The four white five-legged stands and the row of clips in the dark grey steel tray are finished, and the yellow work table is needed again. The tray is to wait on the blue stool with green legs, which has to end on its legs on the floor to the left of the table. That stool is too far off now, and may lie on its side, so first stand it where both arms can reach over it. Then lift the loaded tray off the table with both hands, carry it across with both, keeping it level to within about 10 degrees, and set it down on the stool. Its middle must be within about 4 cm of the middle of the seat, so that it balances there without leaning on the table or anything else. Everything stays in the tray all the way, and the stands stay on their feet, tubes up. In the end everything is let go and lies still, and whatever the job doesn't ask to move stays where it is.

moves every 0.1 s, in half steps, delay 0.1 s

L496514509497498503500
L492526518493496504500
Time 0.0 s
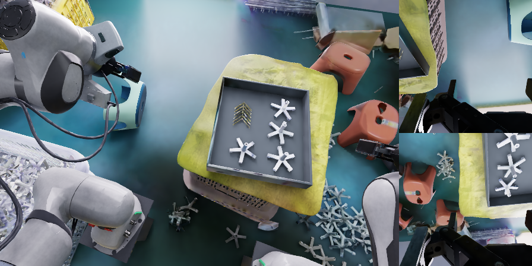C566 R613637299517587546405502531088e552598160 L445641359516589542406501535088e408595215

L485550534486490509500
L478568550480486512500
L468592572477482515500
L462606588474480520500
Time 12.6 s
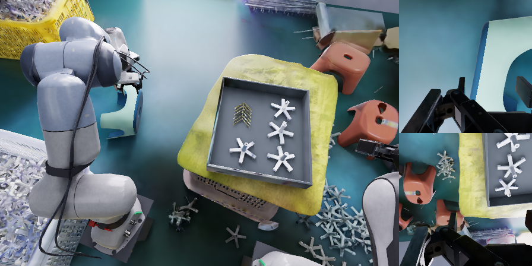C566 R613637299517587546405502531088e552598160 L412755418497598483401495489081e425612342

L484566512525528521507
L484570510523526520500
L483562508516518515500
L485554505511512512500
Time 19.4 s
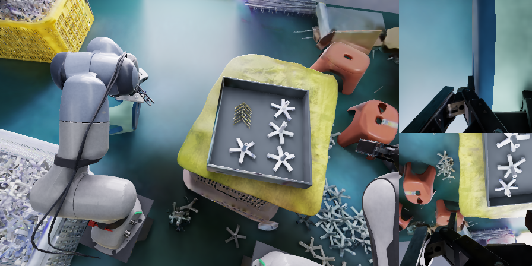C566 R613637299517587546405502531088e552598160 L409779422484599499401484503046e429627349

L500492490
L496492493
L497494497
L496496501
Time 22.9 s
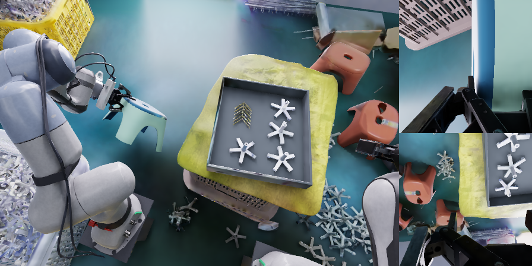C566 R613637299517587546405502531088e552598160 L419750401571570512464550421046e399606331

L544440497509436494490
L542446497512438499490
L536462496518446500490
L530474496523454501490
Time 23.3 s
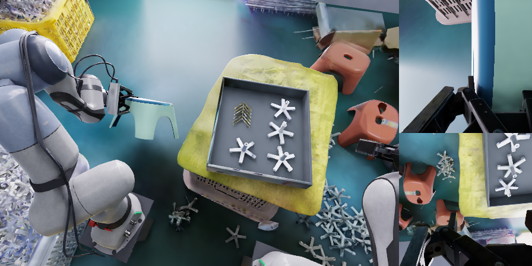C566 R613637299517587546405502531088e552598160 L424747402563568536490554417046e399600327

L520490498527462502490
L513500505531464503490
L509510512538464504490
L512522518542464505490
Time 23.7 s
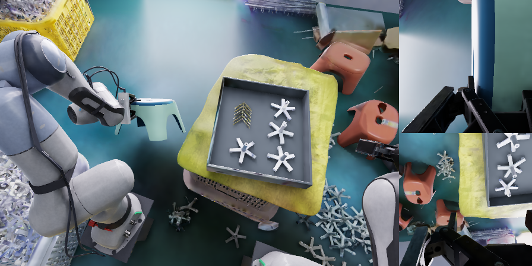C566 R613637299517587546405502531088e552598160 L427749398547565559505565424046e400599326

L512538520551464507490
L508552519557464510490
L505566515560464514490
L505576513563464515490
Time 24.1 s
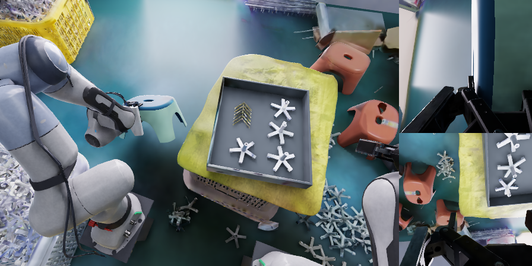C566 R613637299517587546405502531088e552598160 L428757398530551581511582444046e396610332

L507584513563464517490
L509588512565466519490
L511592514563468519490e451762531
L510594520563470517490e465776508
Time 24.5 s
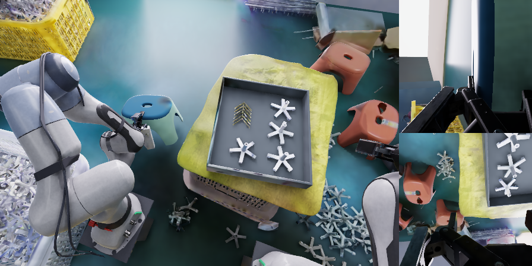C566 R613637299517587546405502531088e552598160 L428771394510529595505595471046e391636340

L507594525556474513490
L504586528552478505490
L504562530541486499490
L509538533534494495490
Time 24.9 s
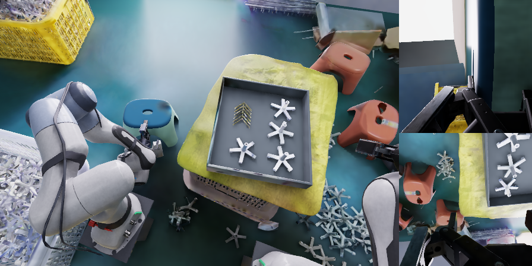C566 R613637299517587546405502531088e552598160 L428788393496510599498599490046e390666341

L513520532523500495490
L515508530517504494490e494546481
L516502525513506493490e492532483
L517504521511504494490
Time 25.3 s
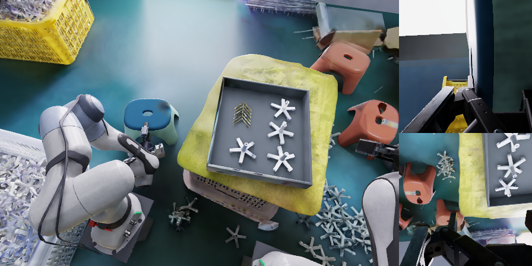C566 R613637299517587546405502531088e552598160 L427792394494504600497600496046e391677339

L518502517509504492490
L519500514509504492490
L519498512507504492490
L519498510507504492490
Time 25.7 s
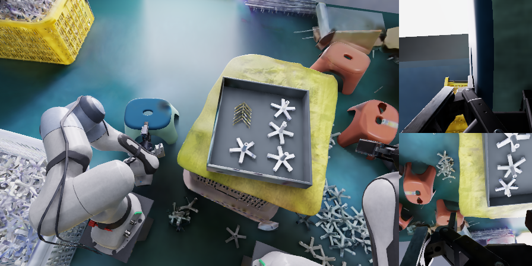C566 R613637299517587546405502531088e552598160 L427793395495503600497600497046e391678338

L519498510507504492490
L519498510507504492490
L517498511507502492490
L514498507505500493490
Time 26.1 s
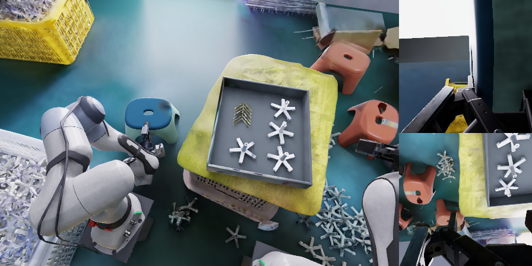C566 R613637299517587546405502531088e552598160 L428793396496502600497600498046e391679338

L510498506503500493490
L507498505503498493490
L504498501
hold
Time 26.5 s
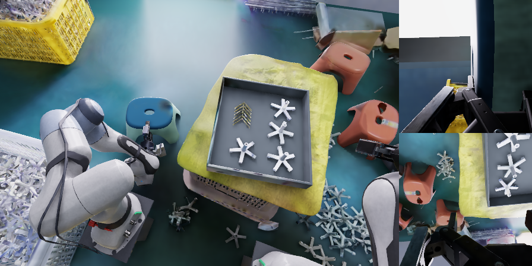C566 R613637299517587546405502531088e552598160 L429793397496500600499600500046e390681337

hold
hold
hold
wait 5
L498498498500500498540
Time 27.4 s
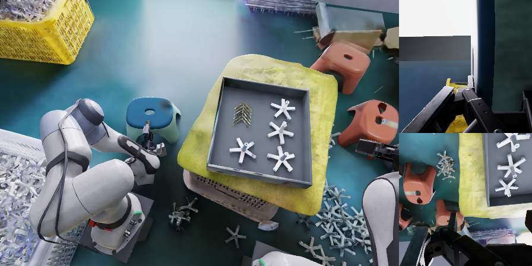C566 R613637299517587546405502531088e552598160 L430793397496500600500600500046e390681336

L498498498500500498540
L498498498500500498540
L498498498498500502533
L496496501499500506520
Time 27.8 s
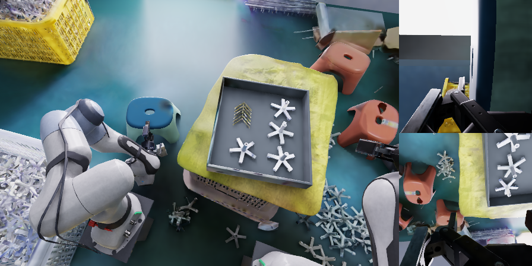C566 R613637299517587546405502531088e552598160 L430793396496500600503600500081e390681336

L495494503499500506507
L495494503499500506500
L497494503499500506500
L497494503
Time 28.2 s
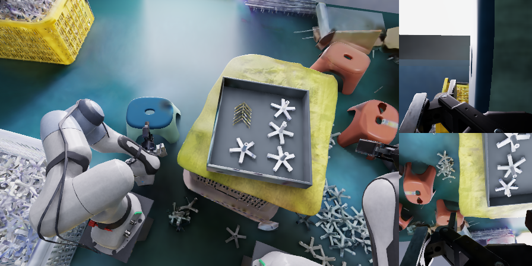C566 R613637299517587546405502531088e552598160 L430793396496501600502600500088e390681336

L497494503
L497494503
L498496500
hold
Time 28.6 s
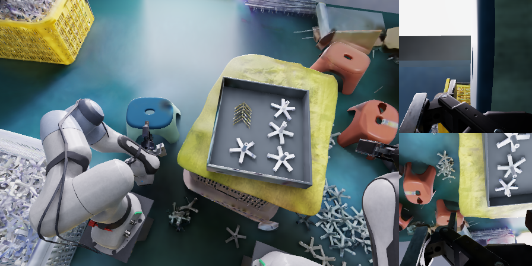C566 R613637299517587546405502531088e552598160 L429792397496500600500600500088e390681336

hold
L503500497
L502504489
L502508481
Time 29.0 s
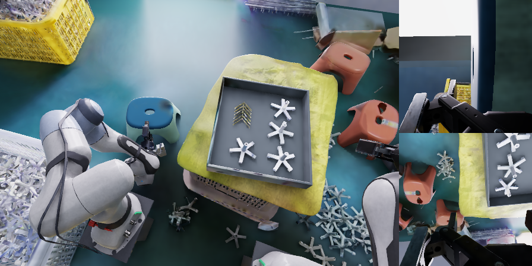C566 R613637299517587546405502531088e552598160 L429793396496500600500600500088e390681337

L502510463496498499500
L503510446494498499500
L502506434489494498500
L503502428485492499500
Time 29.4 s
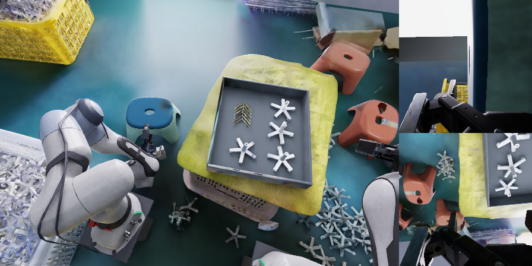C566 R613637299517587546405502531088e552598160 L430794390496504600500600496088e390681336

L499498439485492499500
L494494454487492499500
L489492476494492499500
L486492491498492498500e479494488
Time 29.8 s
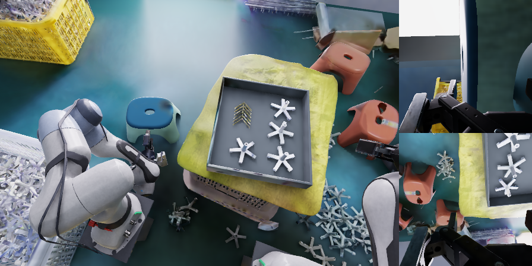C566 R613637299517587546405502531088e552598160 L432794382495510599501599490088e388680336

L487494499500494498500
L488498503
L492498502
L495498503
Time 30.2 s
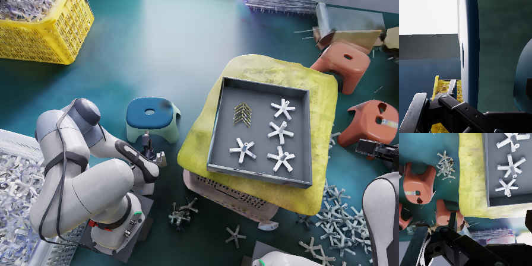C566 R613637299517587546405502531088e552598160 L430794381494511599501599489088e387679336

L497498503
hold
hold
hold
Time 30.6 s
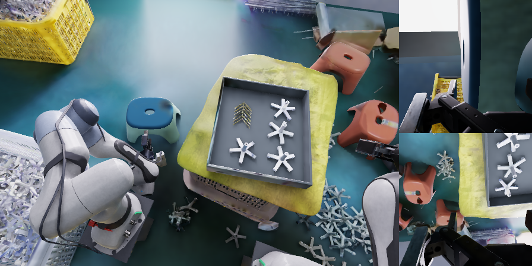C566 R613637299517587546405502531088e552598160 L430794381492511599502599489088e387679335

L504502499
L504502499
L504502499
L504502499
L504502499
hold
L508492500495504497500
L513480501489506494500
L525452503477512489500
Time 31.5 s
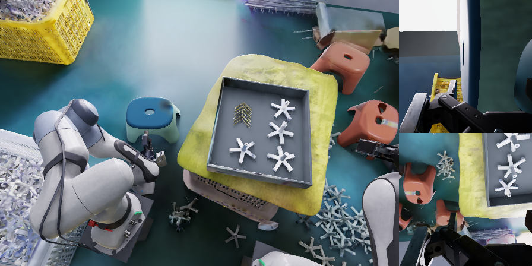C566 R613637299517587546405502531088e552598160 L431794381493513599502599487088e385676335

L530422506468518482500
L539388508458526476500e450290507
L541362510451534474500e458244495
L544358513461550482493
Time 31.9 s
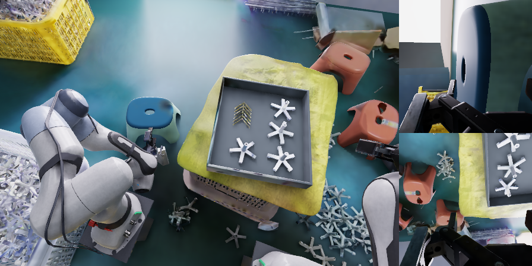C566 R613637299517587546405502531088e552598160 L440786383507530595509595469088e382660336

L546364515473564489493
L551378520490576500487
L561396528499580506493
L577400535501582514488
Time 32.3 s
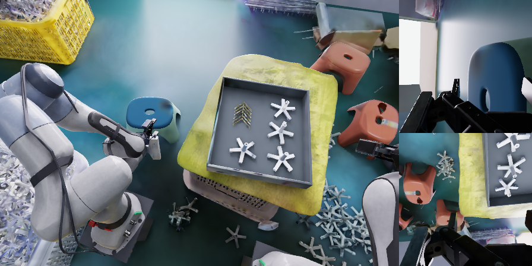C566 R613637299517587546405502531088e552598160 L447768384540539583496591459075e382630334

L590398538498582519494
L599388540495582526489
L600378546493580532494e662342473
R499512504498500500500 L598368548492576537490e666346456
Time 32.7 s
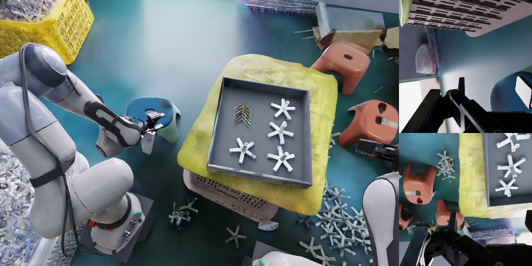C566 R613637299517587546405502531088e552598161 L459755385566547558468588465063e396610332

R500524508494498501500 L600362548490572539495
R498552519489496504493 L602362546490566541491
R498580527483494506493 L599366544491560543500
R496602538479492507487 L597378543494552540493
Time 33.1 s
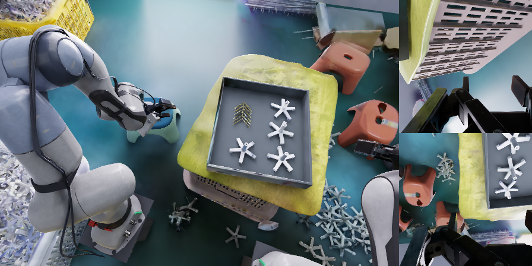C566 R613641299516589543405501531081e554595163 L472737387571565527438576480054e416592324

R493614544477492507494 L597388541496544540500
R494620548475490507489 L600398538498538539495
R494620546475490507494 L606404535500532539500
R496618546475490507489 L614408535502526538500
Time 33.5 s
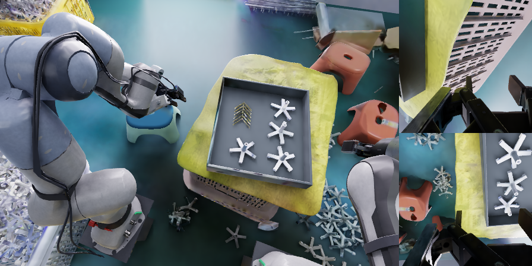C566 R612655304512593535404501529072e558587171 L482725389560579510421561495050e427583315

R496618546475490507494 L616410534506522538500
R496616546473490508489 L615418532510518537500
R496612546473488508494 L615424532512512536500
R498610547475488509489 L615434530514506536500
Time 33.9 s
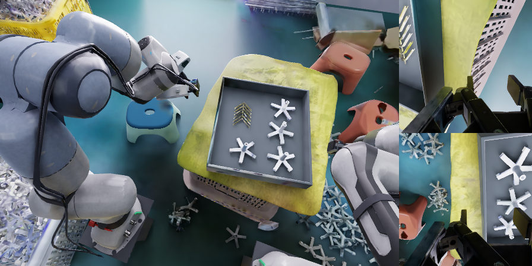C566 R611674309507597522403501525058e565576189 L497714391539592505408538512049e437579308

R499608551475490509494 L615440529516502535500
R500612549477490509490 L617448528520500535500
R498614546479492509500 L616454526522498534500
R498612539483492508494 L612468525521496532500
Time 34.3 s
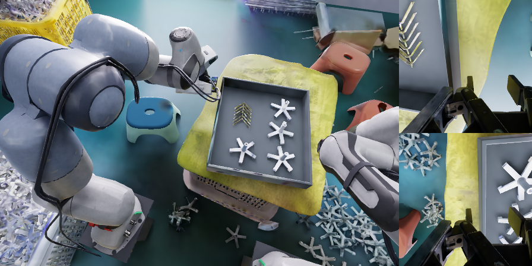C566 R611690314504599512402501521048e571571208 L511708393519597513403516520049e445579305

R499608533485494507500 L605482524517496533500
R499586525491496506500 L584504527513494524500
R500566518495498505500 L564522531507494515500
R499538513 L544524533504492507500
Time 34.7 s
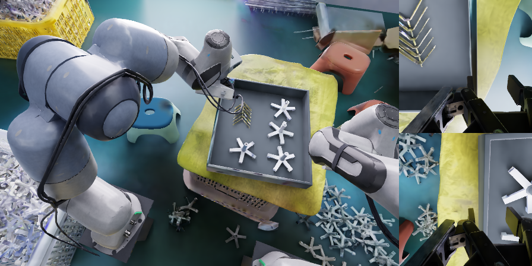C566 R611704317502600505402501519046e576570223 L521706392506598521402501522049e451581304

R498518509 L530518533503492503500
R495504507 L525504531502492502500
R495498505 L528494527504492501500
R493498506 L531490522504492499500
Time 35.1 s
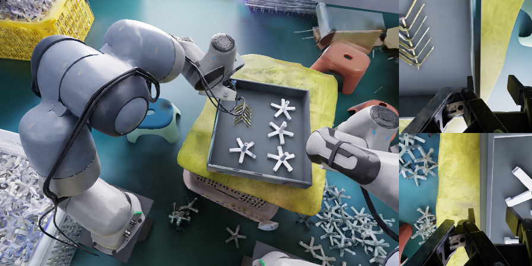C566 R611707318502600505402501520046e577570228 L521709393504598520402500522049e453583306

R493498504 L531490520504492499500
R495500503 L528492516502494500500
L521496514
L513498512
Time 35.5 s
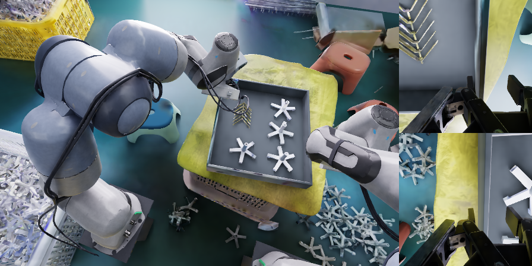C566 R611706319501600505402500519046e577570228 L524708395504598522402500519049e454583307

L504500507
L497500505
L496498499
L495498497
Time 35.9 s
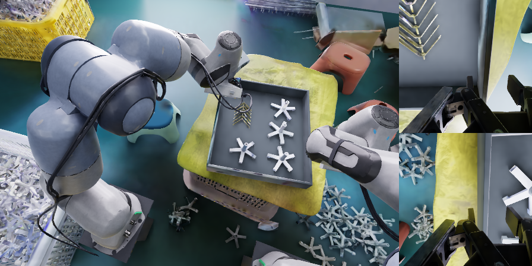C566 R611706319500600506402499519046e577570228 L525709396504597522402500519049e455584308

L497496497
L497496497
L497496497
L497496497
L497496497
L497496497
L497496497
R500510498 L497506497
R500518498 L499514496
R500540498 L499534496
R498558498502500502500 L499554496502502500500
R498572498 L500572498
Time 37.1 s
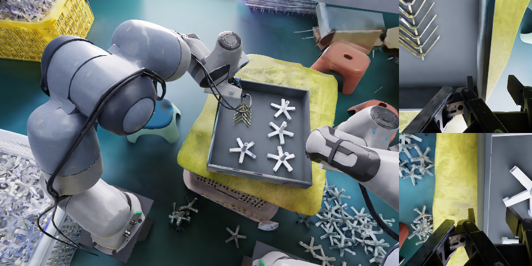C566 R611709319500600506402499519046e578571231 L524710396503598522402499519049e456585309

R499580494 L504580499
R499562494 L504566501
R499554494 L507560503
R497544495 L509550502
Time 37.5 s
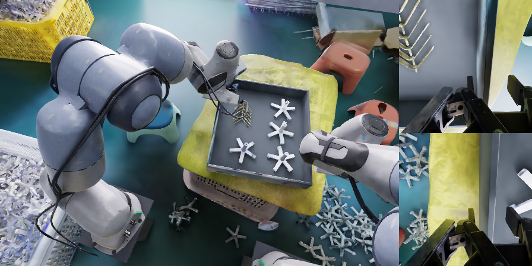C566 R611719319499600506402498519046e579573239 L524719395503598521402499520049e458587311

R497536497 L509544504
R497534497 L509540504
R497530497 L509538504
R495524497 L508532507
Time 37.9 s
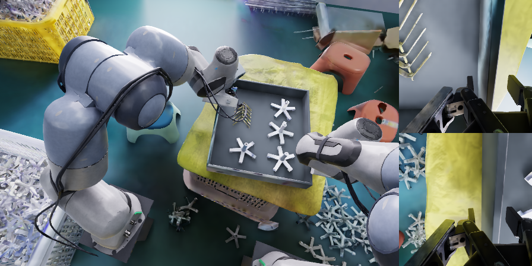C566 R611724318499600506402498519046e580574244 L524723395503598522402499520049e460589313

R495516497 L508524507
R494508499 L508518507
R494504499 L510514508
R494502501 L510512508
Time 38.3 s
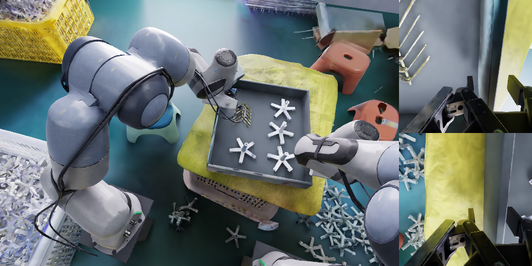C566 R611726318499600505402498519046e580575245 L524725395503598521402499520049e460590314

R494502501 L510512506
R494502499 L508512507
R493502497 L507510505
R495502495 L505506503
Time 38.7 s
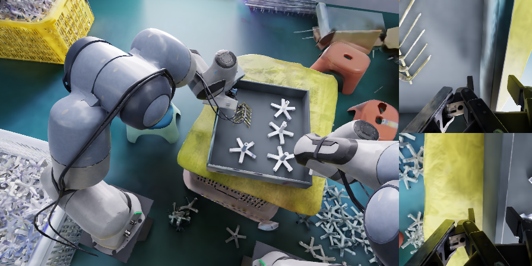C566 R611726319500600506402498519046e580575246 L525726395504597523402499520049e461591314

R497502495500500500460 L503500505500498500460
R499500494500500500460 L501498504500500500460
R499500496500500500460 L501496504500500500460
R500498498500500500471 L498498500500500502469
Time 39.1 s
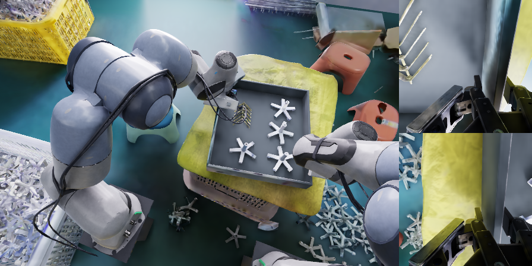C566 R610726318500600506402498519022e580575246 L525727396504597523402500519023e462592315

R500498500500500500485 L498500498500500502486
R500498500500500500490 L499500496500500500491
R500498500500500500490 L499500496500500500491
R500498500500500500490 L499500496500500500491
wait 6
R500494500 L499496496
R500492500 L499494496
R500488500 L499490496
R500484500 L499486496
R500478500 L499480496
R500474500 L499476496
R500474500 L499476496
R500474500 L499476496
R500474500 L499476496
R500474500 L499476496
R500474500 L499476496
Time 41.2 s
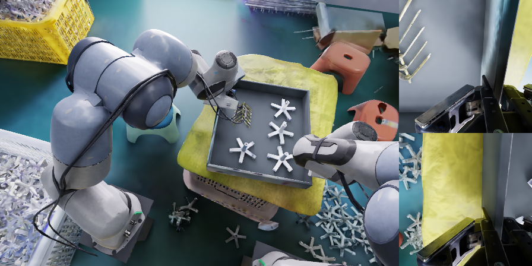C566 R610726318499600506402498519010e580574245 L525727396504597523402499519009e462591314

R503474503 L500476498
R506474507 L502476500
R508478509 L502476502
R508484509 L505480503
